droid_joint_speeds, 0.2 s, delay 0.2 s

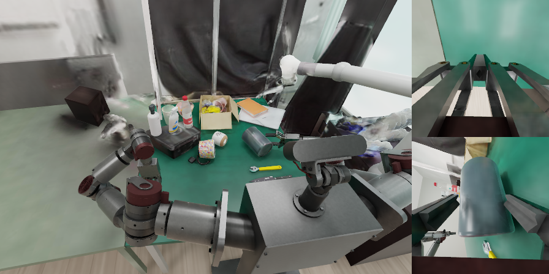R joints 141 -87 -1 -38 16 85 -39, 622 -235 88, 49 81 -31, 4 -38 -92, 81. L joints 31 36 -52 -115 -87 117 -68, 307 464 149, -2 -1 -100, -2 -100 1, 0. Camera -253 277 1004, 72 -9 -69, -13 -99 -1

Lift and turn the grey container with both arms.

[0.00, 0.02, 0.01, 0.09, -0.01, 0.00, -0.07, 0.00, 0.00, 0.00, 0.00, 0.00, 0.00, 0.00, 0.00, 1.00]
